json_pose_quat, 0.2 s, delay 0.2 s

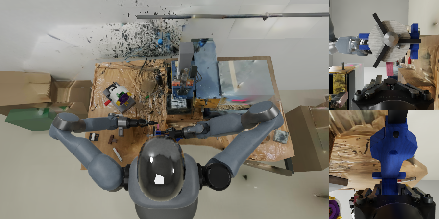R 251 32 99, 0 87 -50, -100 0 0, 34. L 335 46 128, -1 -100 -1, -2 1 -100, 0. Camera -16 -15 1283, 36 1 -93, -1 -100 -1
{"right": {"position": [0.251, 0.032, 0.099], "rotation": [0.353, -0.611, 0.614, 0.353], "gripper": 0.034}, "left": {"position": [0.335, 0.046, 0.128], "rotation": [0.011, 0.003, -0.710, 0.704], "gripper": 0.000}}

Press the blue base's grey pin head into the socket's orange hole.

{"right": {"gripper": 0.018}, "left": {"position": [0.331, 0.045, 0.129], "rotation": [0.011, 0.003, -0.709, 0.705]}}
